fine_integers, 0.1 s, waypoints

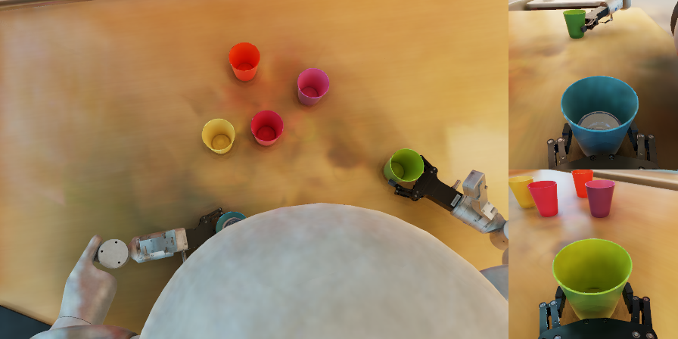R 248 -347 35, 69 69 -24, 71 -71 0, 70. L 161 81 32, 9 -96 -26, -100 -9 1, 70. Camera 121 30 925, 19 -2 -98, -13 -99 0
24753,-34667,3549,-19931,-8231,-15596,6983,16078,8102,3246,14785,-13434,11267,6992

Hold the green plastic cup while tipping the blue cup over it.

23090,-36124,3911,-19961,-8389,-15469,7057,15874,10319,3820,14789,-13491,11196,7057
